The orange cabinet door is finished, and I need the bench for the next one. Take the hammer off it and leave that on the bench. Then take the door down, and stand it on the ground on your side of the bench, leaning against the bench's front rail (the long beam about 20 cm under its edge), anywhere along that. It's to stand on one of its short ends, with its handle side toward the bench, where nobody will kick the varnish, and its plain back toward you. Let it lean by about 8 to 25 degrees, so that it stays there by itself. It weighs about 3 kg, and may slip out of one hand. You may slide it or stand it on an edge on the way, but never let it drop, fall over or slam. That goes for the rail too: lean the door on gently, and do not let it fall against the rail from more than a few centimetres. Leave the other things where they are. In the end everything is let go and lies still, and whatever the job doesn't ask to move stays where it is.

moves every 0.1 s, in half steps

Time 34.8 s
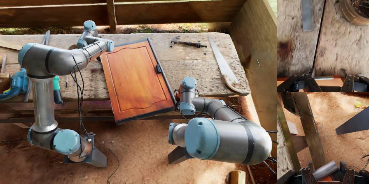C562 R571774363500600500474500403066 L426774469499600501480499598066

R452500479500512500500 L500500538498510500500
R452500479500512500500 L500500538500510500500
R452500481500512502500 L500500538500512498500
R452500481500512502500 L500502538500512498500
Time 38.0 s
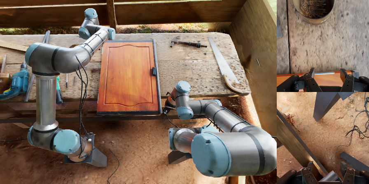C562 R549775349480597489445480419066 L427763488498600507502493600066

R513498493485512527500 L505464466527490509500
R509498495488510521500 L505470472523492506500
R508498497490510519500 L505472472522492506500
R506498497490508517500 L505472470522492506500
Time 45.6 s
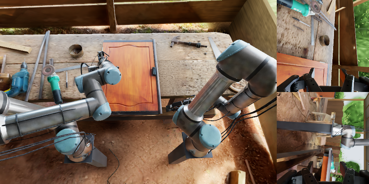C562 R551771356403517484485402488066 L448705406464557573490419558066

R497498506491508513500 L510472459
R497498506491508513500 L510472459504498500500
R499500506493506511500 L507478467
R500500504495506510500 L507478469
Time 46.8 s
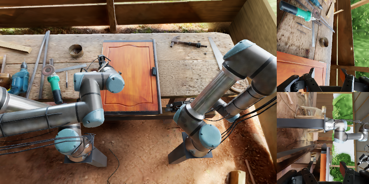C562 R550771358400504491496400497066 L452696393463555574490418556066

R500500504495504506500 L507480471
L507482473
L505482474
L504484476
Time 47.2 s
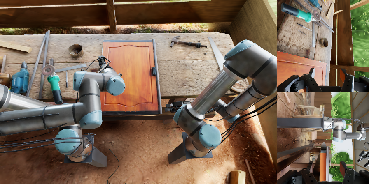C562 R550771358400502492498400499066 L453694389463555575490418556066

L504486476
L504486478
R500500500500502502500 L504488480
L504490482
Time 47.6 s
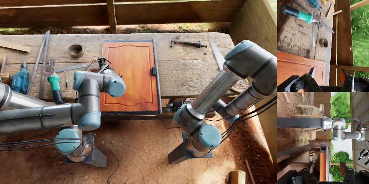C562 R550771358400501493499400499066 L453692387463555575490418556066

L503490486
R498500500 L501492486
L501492488
L501492490
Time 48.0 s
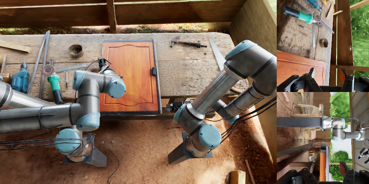C562 R550771358400501494500400499066 L454691385463555575490418556066

L501494490
L501494492
L501494492
L501494492
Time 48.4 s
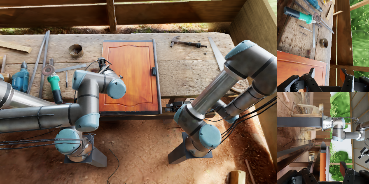C562 R550771358400501493499400499066 L454691384463555575490418556066

L501496492
L501496492
L501496492
L501496494
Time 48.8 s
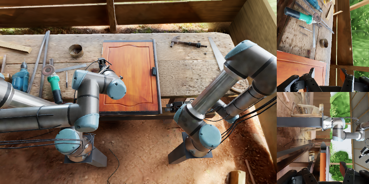C562 R550771358400501493499400499066 L454690383463555575490418556066

L501494494
L501494494
L501494492
L501496494
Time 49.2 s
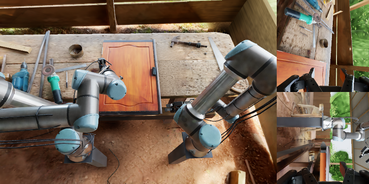C562 R550771358400501493499400499066 L455690382463555575490418556066

L501496494
hold
hold
hold
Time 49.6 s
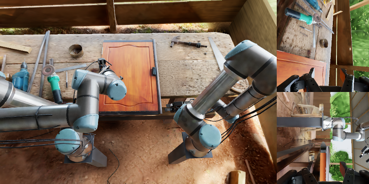C562 R550771358400501493499400499066 L455689382463555575490418556066

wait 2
L506508497
L527534489500498500500
L555570471500496504500
L585618450499492506500
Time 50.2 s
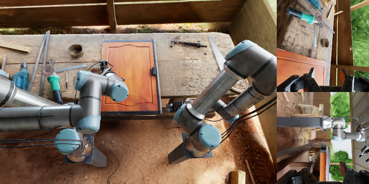C562 R550771358400501493499400499066 L458693380462555574489418556066

L606666426501490510500
L612708401505486515500
L587672416505490513500
L572694399511488515500
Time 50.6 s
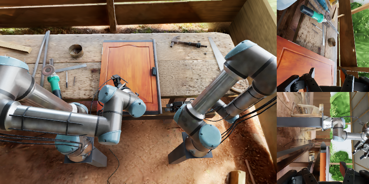C562 R550771358400501493499400499066 L471713371456553573491417555066

L549710386517486516500
L525736370524484518500
L508690394523486514500
L478690393530486517500
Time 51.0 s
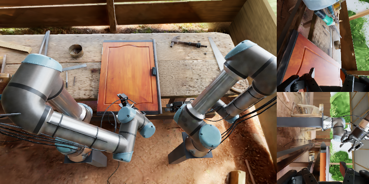C562 R550771358400501493499400499066 L476738357449544574493412548066

L446682400539488516500
L415678405547488517500
L390664417555490515500
L374636435561492512500
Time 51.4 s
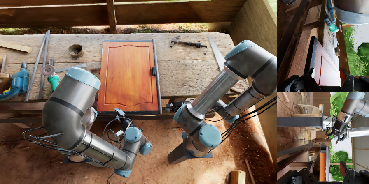C562 R550771358400501493499400499066 L468760345442527577497405531066

L370604455562496508500
L378572474558500506500
L395546488550502503500
L422526496538502502500
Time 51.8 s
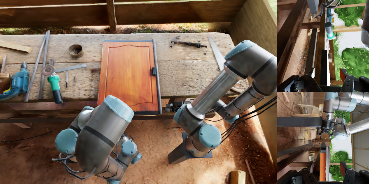C562 R550771358400501493499400499066 L454771340441507580499400508066

L448514501524502502500
L470506501514502501500
L484502502508500501500
L490502501
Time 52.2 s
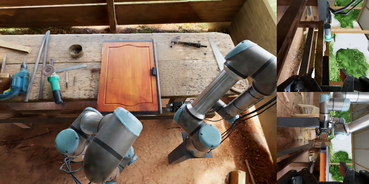C562 R550771358400501493499400499066 L449772340442500581500400500066

L494500501
L496500502
hold
hold
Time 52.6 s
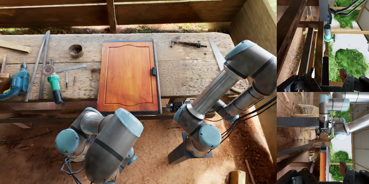C562 R550771358400501493499400499066 L449772340441500581500400499066

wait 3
R492500499498500502500 L505502507
R482502496 L509502511
R472502495 L510502519500498500500
R462504494 L511504527
R456504494 L509504533500496502500
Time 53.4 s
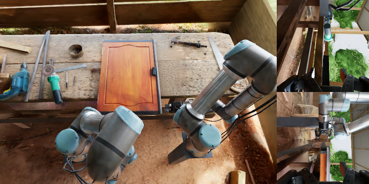C562 R547771358400500493500400499066 L449772342441499581500400499066

R452504493 L508504537500496502500
R450502493 L508502539500494502500
R450502493 L506502539
R450502495 L504502539
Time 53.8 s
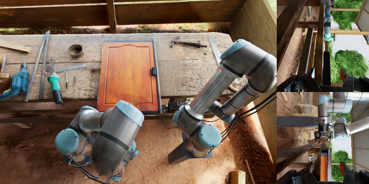C562 R542772357400500493500400500066 L450773347439499579501400499066

R452502495 L500502536
R462500496500500500488 L499502532500498500488
R470500497500500500488 L499502526500500500488
R480500498500500500460 L500500518498500500460
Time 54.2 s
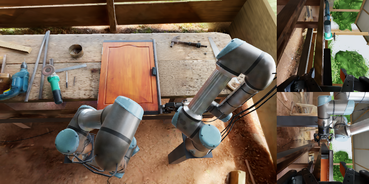C562 R537772357400500493500400500063 L450773351438499579501400499062

R488500499500500500460 L501500510498500500460
R494500499500500500460 L501500506498500500460
R496500500500500502460 L502500502500500498460
R498500500500500502460 L500500500500500498460
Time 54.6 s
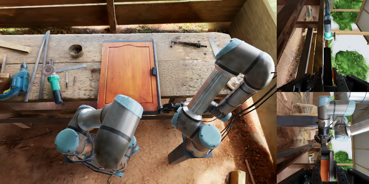C562 R536772357400500493500400499030 L450773352438499579501400500024

R498498498500500502470 L500500500500500498473
R500498500500500500472 L500500500500500500480
R500498500500500500472 L502500500500500500480
R500498500500500500472 L502500500500500500480
L502500498
R502500500
R502500500
R502500500
R502486500496500500490 L502486500498500500490
R502472500 L502472500496500500490
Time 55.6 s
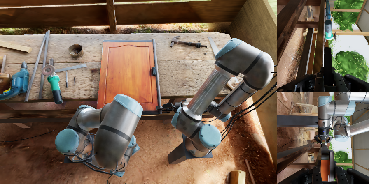C562 R536772357400500493500400499029 L450773352438500578500400500020

R502448504490500499490 L502448504492500501490
R499428506486500499490 L501428506488502501490
R501414510484500500490 L501412510484502500490
R501404514482500500490 L501402514484502500490
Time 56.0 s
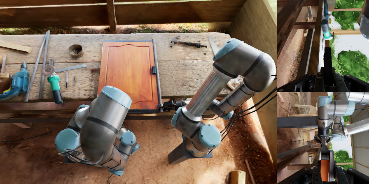C562 R536764357400500493500400504029 L450765352438504578500400504020

R500400518482500500490 L500398518482502500490
R500398520482500498490 L500396520482500500490
R500396522482500498490 L500396522482500500490
R500396524482500498490 L500396524482500500490
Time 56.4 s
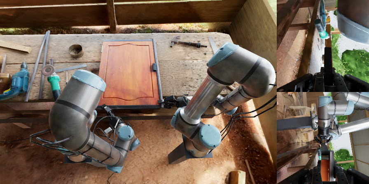C562 R536752360400499493500401512029 L450753355438510578499401512020

R500394522480500498490 L500394524482500500490
R500394522480500500490 L500394522482500500490
R498394520480500500490 L498394520480500500490
R498394518480500500490 L498394518480502500490
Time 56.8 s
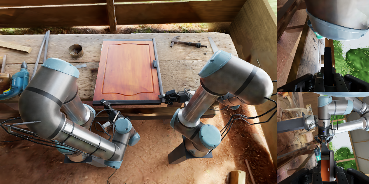C562 R536740362400499493499402520029 L450740357438516577499402520020

R497392514480500500490 L497394514480502500490
R495392512480500500490 L495392512480500500490
R493392507480500498490 L493392507480500498490
R491392505480500498490 L491392505480500498490
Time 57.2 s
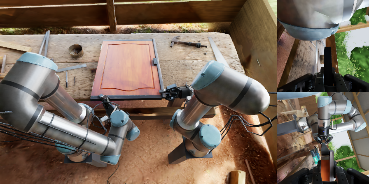C562 R535727364400499493499404528029 L449728359438522575499404528020

R492392503480502498490 L490392503480500498490
R490392503480502498490 L490392503480500498490
R490392501480502500490 L490392503480500500490
R490392501480500500490 L488392501480500500490
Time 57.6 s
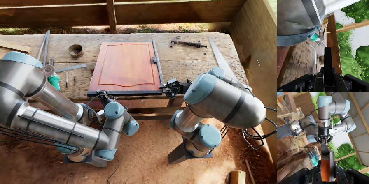C562 R534715364400499494499407536029 L448715360439529573499407536020

R488394501480500500490 L488394501480500500490
R488394499480500500490 L486396501480500500490
R488398499480500500490 L486400501480500500490
R488402499480500498490 L486402501480500500490
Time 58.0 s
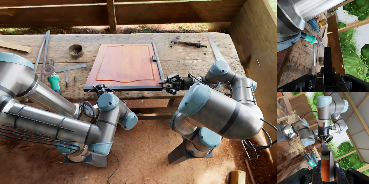C562 R532703365400498494499410543029 L447703360439535571499410543020

R488416499484500498490 L488416499484500500490
R490430499486500499490 L488430499486500499490
R494452499490500499490 L492452497490500499490
R496468500494500499490 L494470497494500499490
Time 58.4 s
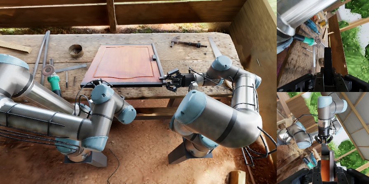C562 R531694364400499494498413549028 L445694360439539569498413549020

R498482500 L496484498
R500490500 L498492498
R500494500 L498496498
R502496500
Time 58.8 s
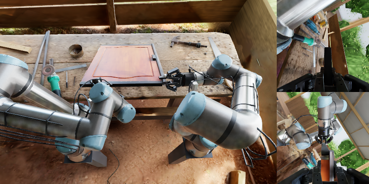C562 R531693364400499494498413550028 L445692360439540569498413549020

R502496500
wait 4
R498486500498500500490 L498486498496500502490
R496474500494502499490 L496474498494500501490
R494456499490502501490 L492456497490500501490
R490444499488502501490 L490442499488500501490
R488436499486500501490 L488436499486500499490
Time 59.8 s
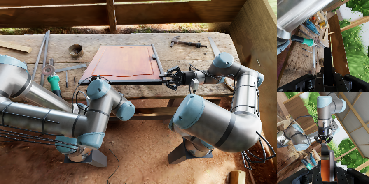C562 R530688364400498494498415553029 L444688360439542567499415552020

R488434499486500501490 L486432499486500499490
R488432499486500499490 L486432497484500498490
R488434499486500499490 L486432497484500500490
R488436499486500499490 L486434497484500500490
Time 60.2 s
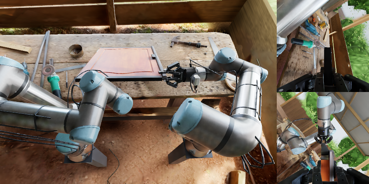C562 R529680364400498494498418558029 L443680360440547565498418557020

R488438499486500499490 L486434497486500501490
R488440499486500501490 L486436497486500501490
R488440499486502501490 L486438497486500501490
R488442499486502501490 L486440497486500501490
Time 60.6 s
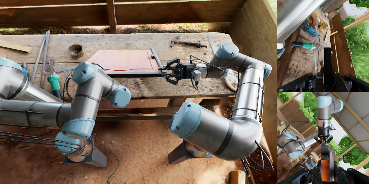C562 R527673364400498494498422562029 L441672360440550562498421562020

R488444499486502499490 L486442497486500501490
R488446499488500499490 L486444497486500501490
R488446499488500499490 L486446497486498501490
R488448499488500499490 L488448497486498501490
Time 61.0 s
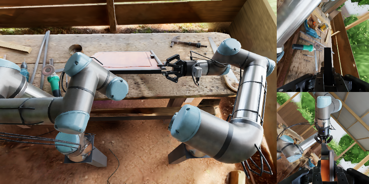C562 R526666364400498495498425567028 L440666360440554559498425566020

R488450499488500499490 L488448497486498501490
R490452499488500499490 L488450497488500501490
R490452499488500501490 L488452497488500499490
R490454499488500501490 L488452497488500499490
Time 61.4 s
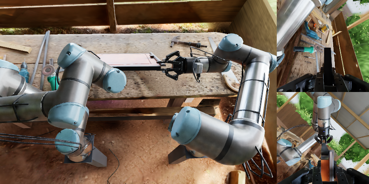C562 R524660363400498495498429570028 L439660360440557556498429570020

R490454499488502501490 L488454497488500499490
R490456499488502499490 L488454497488500501490
R490456499488502499490 L488456497488500501490
R490458499488500499490 L488456497488500501490
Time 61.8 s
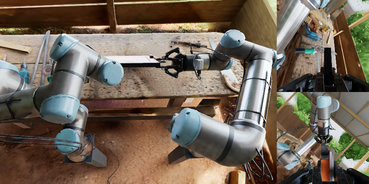C562 R523655363400498495498433574028 L437654360441560554498432573020

R490458499490500499490 L488458497488500501490
R490460501490500499490 L488458499488500501490
R490462501490500501490 L488460499488500501490
R490462501488500501490 L490460499488500501490
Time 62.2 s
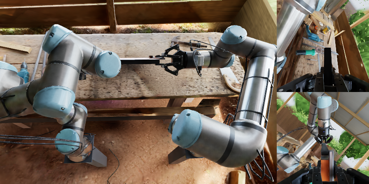C562 R521650363400498495498436577028 L436649360441562551498435576020

R490464501488500501490 L490462497488500501490
R492464501488502499490 L490462497488500501490
R492464501488502499490 L490462497488500501490
R492466501490502499490 L490464497488500501490
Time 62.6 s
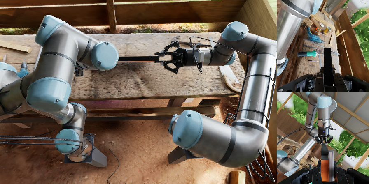C562 R520645363400498496498440580028 L435645360441565548498439579020

R492466501490500499490 L490464497488500501490
R492466499490500499490 L490466497488500501490
R492468499490500501490 L490466497488500501490
R492468501490500501490 L490468497488500501490
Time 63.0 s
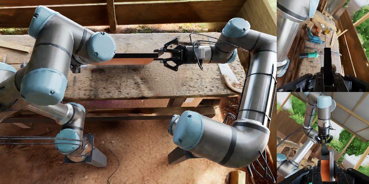C562 R519641363400498496498443582028 L433641360441567545498443582020

R492470501490500501490 L490468497488500501490
R492470501490500501490 L490468497488500499490
R492470501490502499490 L492468497490500501490
R492472501490502499490 L492470499490500499490
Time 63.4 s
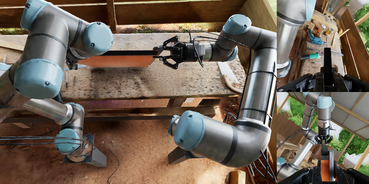C562 R518637363400497496498447585028 L432637360441569542498447584020

R492472501490502499490 L492470499490500501490
R494472501490500499490 L492472499490500501490
R494474501490500499490 L492472499490500501490
R494474501490500501490 L492472497488500501490
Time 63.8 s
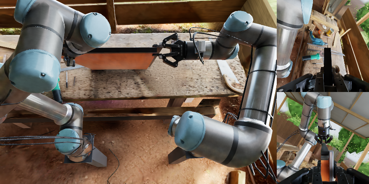C562 R517634362400498496498450587028 L431634360441570540498450586020

R494474501490500501490 L492474497488500501490
R494476501490500501490 L492474497488500499490
R494476501490500499490 L492474497488500499490
R494476501490500499490 L492474497490500499490
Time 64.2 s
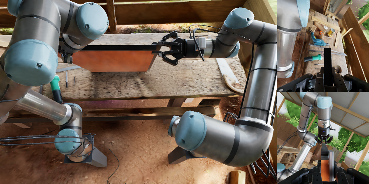C562 R516631362400497496498454589028 L430630360441572536498454589020

R494476501490500499490 L494474499490500501490
R494476503490502499490 L494474499490500501490
R494478503490502499490 L494476499490500501490
R494478503490502501490 L494476499490500501490
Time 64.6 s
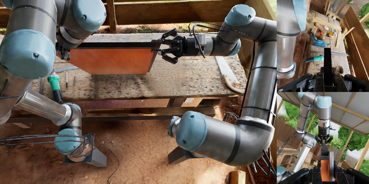C562 R515628362400498497498458591028 L429627360441574534498457590020

R496478502490500501490 L494476499490500501490
R496478502490500501490 L494478499490500501490
R496478502490500499490 L494478499490500501490
R496480502490500499490 L494478499490500499490
